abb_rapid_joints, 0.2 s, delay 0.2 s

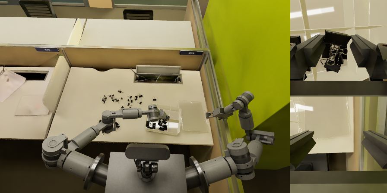R joints 128 -43 -79 -114 65 134 43, 402 -478 272, 24 3 -97, -4 -100 -4, 74. L joints 19 108 -12 -46 -57 62 -71, 463 -135 89, 20 -31 -93, -23 -94 26, 43. Camera -178 8 1437, 54 1 -84, 4 -100 1
T_ROB_R: MoveAbsJ [128.4,-42.9,-78.6,-114.3,65.4,134.4,42.7], vmax, fine, tool0;
T_ROB_R: g_MoveTo 74.2;
T_ROB_L: MoveAbsJ [19.2,108.3,-12.2,-45.7,-56.8,61.5,-71.0], vmax, fine, tool0;
T_ROB_L: g_MoveTo 43.3;

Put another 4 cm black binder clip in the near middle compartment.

T_ROB_L: MoveAbsJ [20.4,110.0,-6.9,-40.0,-60.3,55.9,-69.3], vmax, fine, tool0;
T_ROB_L: g_MoveTo 56.1;
